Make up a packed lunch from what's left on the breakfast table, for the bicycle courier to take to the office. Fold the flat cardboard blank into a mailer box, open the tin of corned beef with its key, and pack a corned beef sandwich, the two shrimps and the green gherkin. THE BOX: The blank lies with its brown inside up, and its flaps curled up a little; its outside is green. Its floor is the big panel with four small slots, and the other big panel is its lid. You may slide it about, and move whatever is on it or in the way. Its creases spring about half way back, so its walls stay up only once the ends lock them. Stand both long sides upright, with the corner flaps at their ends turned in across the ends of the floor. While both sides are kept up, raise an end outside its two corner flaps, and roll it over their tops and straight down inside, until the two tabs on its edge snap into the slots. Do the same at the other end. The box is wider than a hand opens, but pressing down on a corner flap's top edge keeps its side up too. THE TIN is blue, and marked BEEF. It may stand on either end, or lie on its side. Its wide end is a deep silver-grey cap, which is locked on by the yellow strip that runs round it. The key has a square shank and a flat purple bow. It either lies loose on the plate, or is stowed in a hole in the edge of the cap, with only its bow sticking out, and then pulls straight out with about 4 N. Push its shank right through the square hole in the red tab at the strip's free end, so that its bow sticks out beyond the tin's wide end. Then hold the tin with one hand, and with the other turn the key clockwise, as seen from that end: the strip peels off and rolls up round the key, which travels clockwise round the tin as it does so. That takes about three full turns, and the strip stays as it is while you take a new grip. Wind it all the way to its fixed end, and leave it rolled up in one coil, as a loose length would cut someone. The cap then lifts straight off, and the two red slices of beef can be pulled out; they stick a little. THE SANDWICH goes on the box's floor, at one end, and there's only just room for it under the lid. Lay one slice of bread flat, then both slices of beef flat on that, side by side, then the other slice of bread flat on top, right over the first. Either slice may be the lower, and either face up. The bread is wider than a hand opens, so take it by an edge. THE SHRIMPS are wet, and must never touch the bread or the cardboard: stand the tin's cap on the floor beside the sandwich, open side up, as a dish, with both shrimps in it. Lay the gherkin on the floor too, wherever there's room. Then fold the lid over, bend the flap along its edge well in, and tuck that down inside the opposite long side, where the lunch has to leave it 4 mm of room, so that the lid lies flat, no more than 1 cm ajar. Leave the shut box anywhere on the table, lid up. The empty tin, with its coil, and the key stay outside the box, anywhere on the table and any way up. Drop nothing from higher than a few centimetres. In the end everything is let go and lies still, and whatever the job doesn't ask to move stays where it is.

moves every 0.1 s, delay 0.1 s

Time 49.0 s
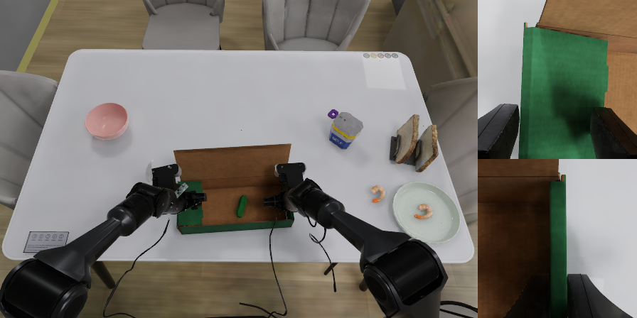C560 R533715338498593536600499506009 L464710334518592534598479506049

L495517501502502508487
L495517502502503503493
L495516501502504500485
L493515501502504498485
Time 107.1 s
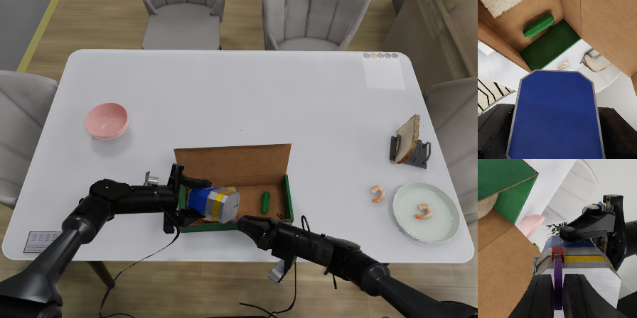C560 R501679311411526539457424451005 L480679325583551524516437576053

R493502505
R493503505
R493503505501501499497
R494502503
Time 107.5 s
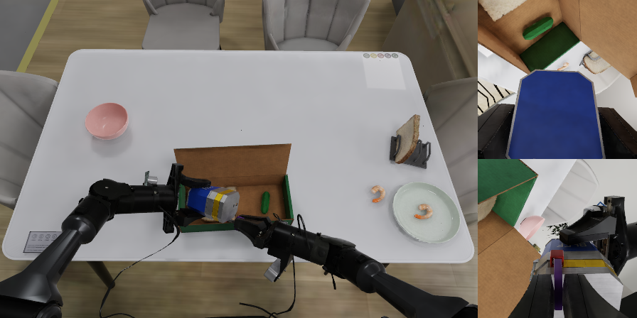C560 R499680312411526539457424452005 L480679325582551525516437576053

R496501502 L502499498
R498500501 L502499498
L501499499
hold
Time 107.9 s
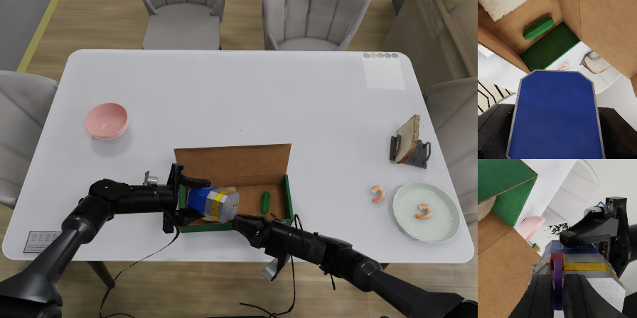C560 R498680312412526539457424451005 L480679325582551524517437576053

hold
hold
hold
hold
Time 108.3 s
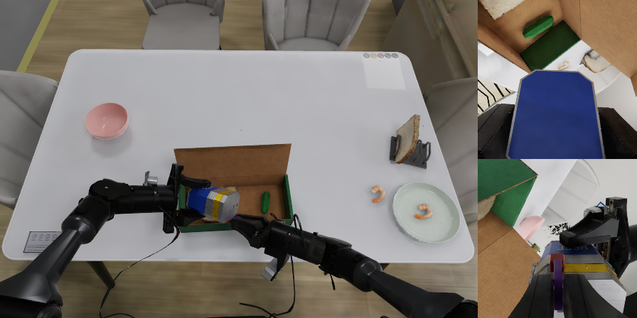C560 R497680312412526539456425451005 L480679325583551524516437576053

hold
R501500499483505508497
R501499497467510516497
R500500496454514521497
R500499495450514523497
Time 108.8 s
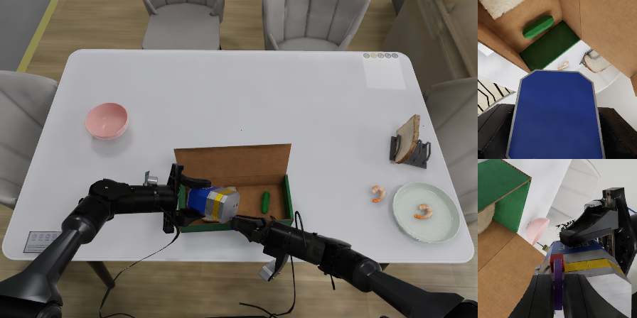C560 R497680312412526540461413470005 L480679325583551524516437576053

R500498494449514524497
R499498494449514525497
R499497495449515525497
R499496496449515525497
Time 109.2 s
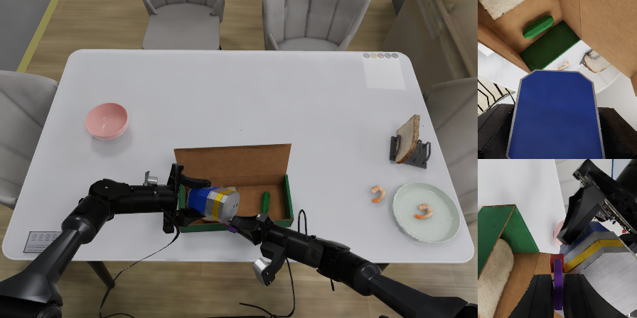C560 R496681310412527540484405528005 L480679325583551524516437576053

R499495495448515525497
R499495496448515525497
R499495495449514524497
R498496493450514524497
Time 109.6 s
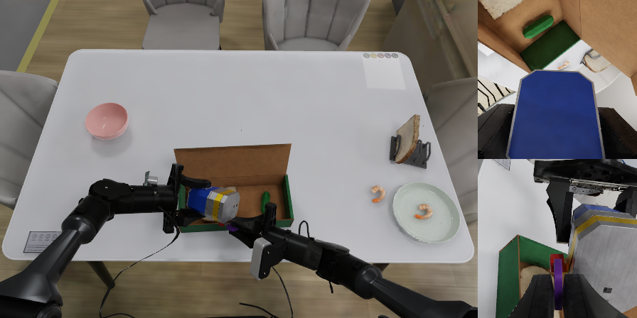C560 R496680309413527541516436575005 L480679325583551524517437576053

R497496491450513523497
R496496491450513523497
R496494492449514524497
R496492493449514524497
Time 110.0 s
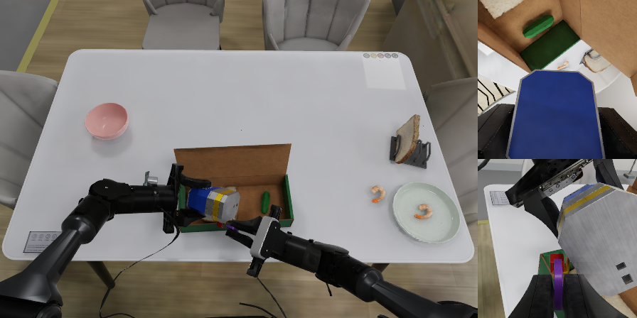C560 R495679306413527540540492591005 L480679325583551524516437576053

R496491494449514524497
R496491495450514523497
R496491494451513523497
R496492492451513523497
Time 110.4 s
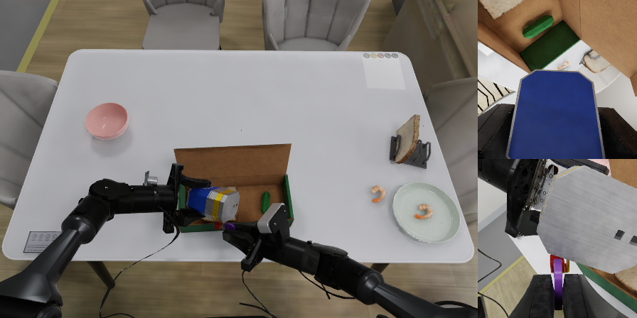C560 R493677305413528540549553569005 L480679325583551524516437576053

R497494494467509515497
R499496496483504508497
R500497498495501503497
R500498498
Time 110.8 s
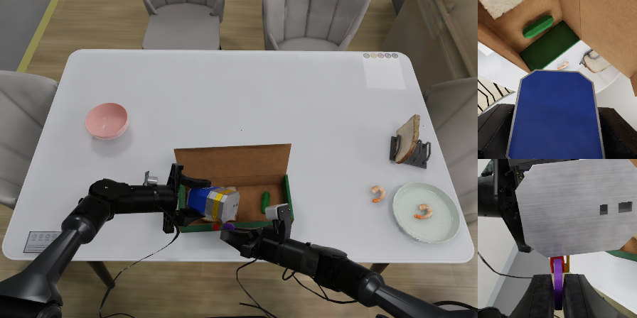C560 R492676303413528540544580540005 L480679325583551524516437576053

R500498498
R500498498
R500498498
R500498498
R500498499
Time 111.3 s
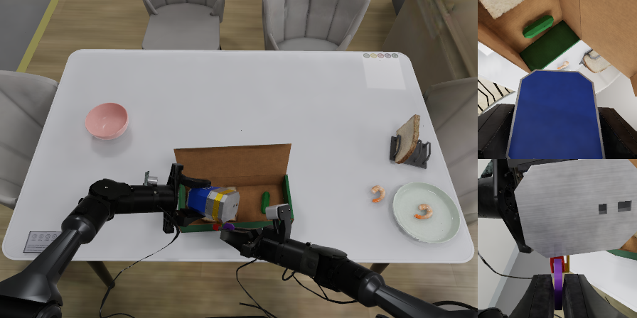C560 R492676303413528540544581539005 L480679325583551524516437576053

hold
R500499499501499500540
R500499499501499500540
R500499499501499500529
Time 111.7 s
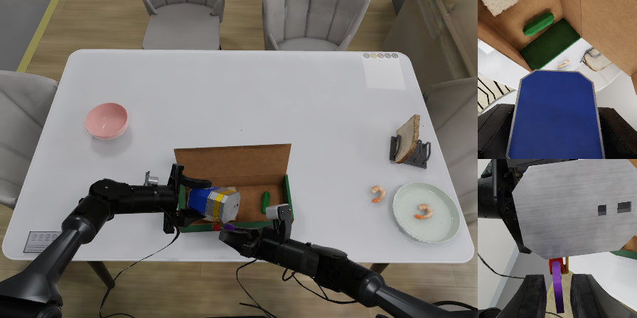C560 R492676303413528540544581539025 L481679324583550523517438576053

R500499499501500500509 L497502504
L497502504
L497502504
L497502504
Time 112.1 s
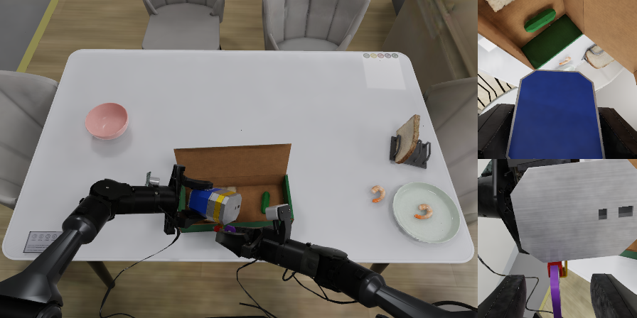C560 R492676303413528540544581540044 L481679324584550522517438576053

R501498502521496492500 L497501503
R502497504541491484500 L498501502
R502497504555487477500
R501498502559485474500
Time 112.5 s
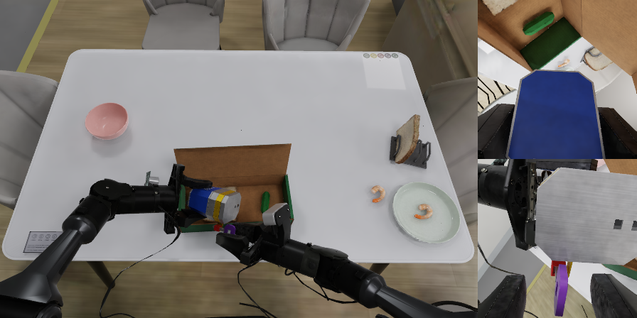C560 R493675303413526541548562562044 L481679325583550523516437576053

R500498501560484473500
R500499501560484473500
R500499501560484473500
R500499501560484473500
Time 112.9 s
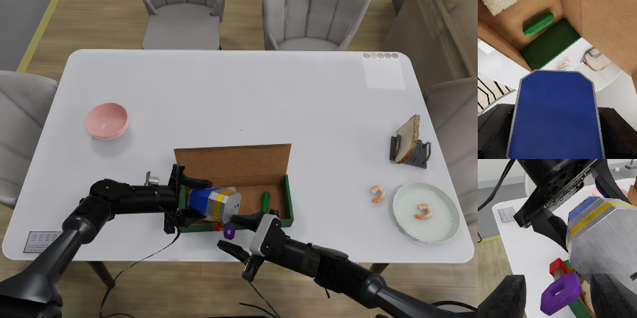C560 R493675304412525540539492592044 L481679325583550523516437576053

R500499500560484473500
R500499500559484473500
R499499500559484473500
R500500500559484473500
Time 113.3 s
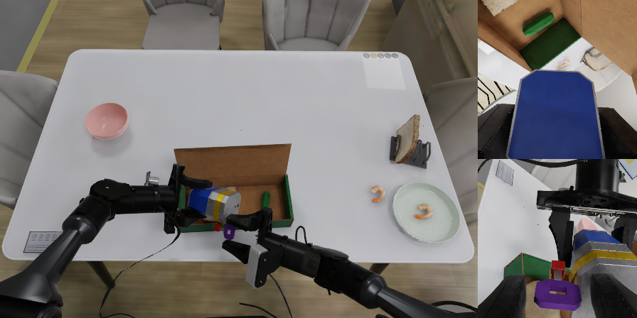C560 R493675304411525539507426566044 L481679325583550523517437576053

R500500501559484473500
R500500501558484474500
R500500501559484474500
R499500500559484473500
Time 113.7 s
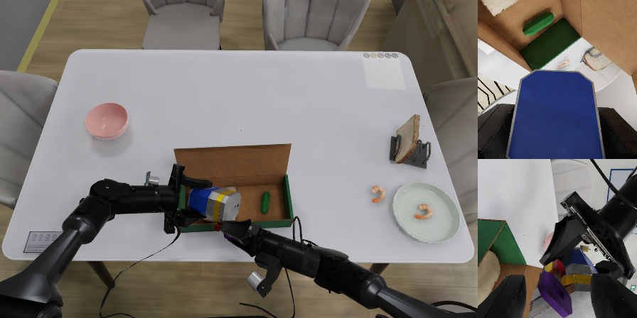C560 R493675304411527537472404503044 L481679325583550523517437576053

R499500500539489482500
R499500500519495492500
R500500501505499498460
R500500501501500500460
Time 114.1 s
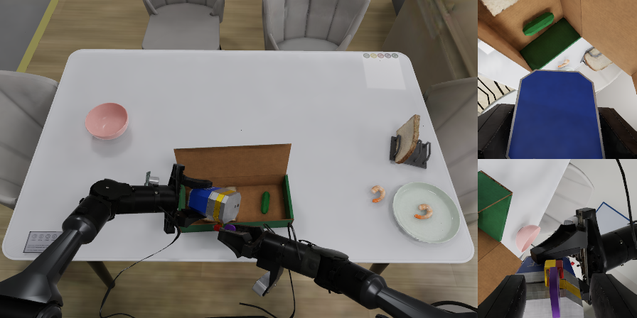C560 R493675304412528538457420459036 L481679325583550523517437576053

R499500501499500501472
R499500501499501501492
hold
hold
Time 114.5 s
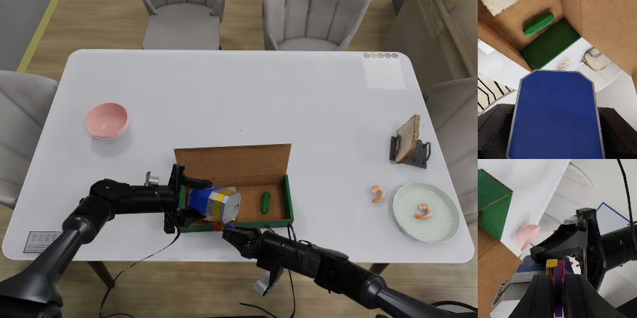C560 R493675304412528538457420458004 L481679325583550523517437576053

hold
R498498499483504508497
R497496497467509515497
R496494496455512521497
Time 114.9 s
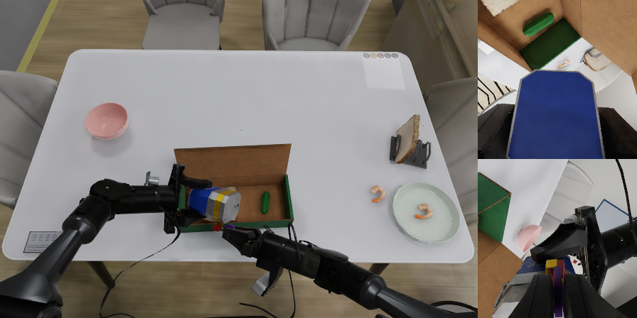C560 R493675304412527538460415467004 L481679325583551524517437576053

R496492497451513522497
R497491498450514523497
R497490499450514523497
R498491501450514522497
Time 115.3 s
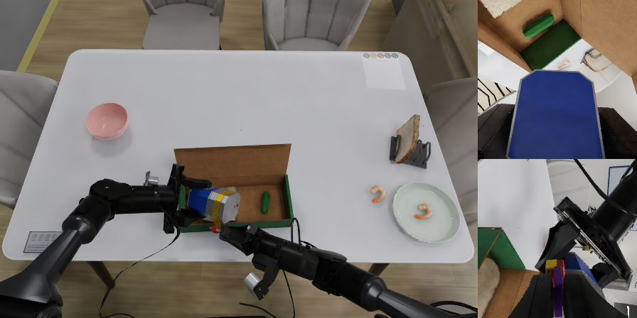C560 R491673302411526538482404523005 L480679325583551524517437576053

R499490502450514523497
R500491503450514522497
R501491504451514522497
R500491503451514522497
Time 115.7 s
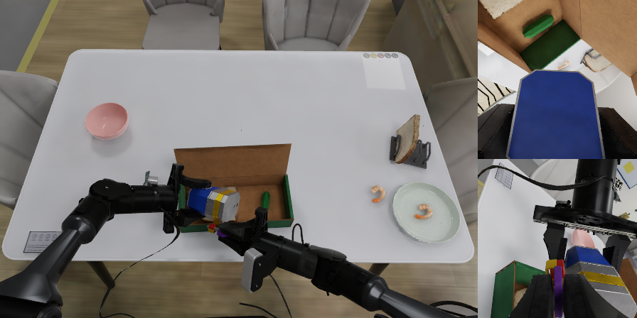C560 R490670303411524538512431572005 L480679325583551524517437576053

R500492503451514521497
R500492503451514521497
R500492503451514521497
R501493504451514521497
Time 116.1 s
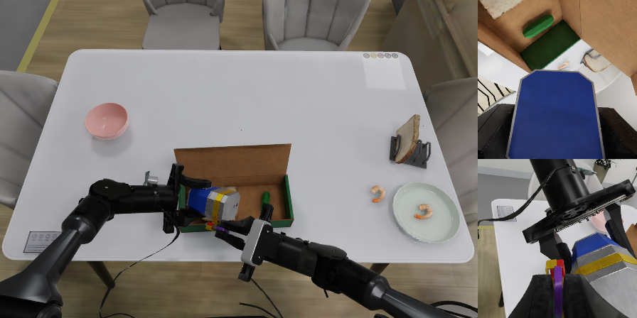C560 R489667303411524539537486592005 L480679325583551524517437576053

R502494505451514521497
R502495506451514521497
R503495506451514520497
R502497504467510513497
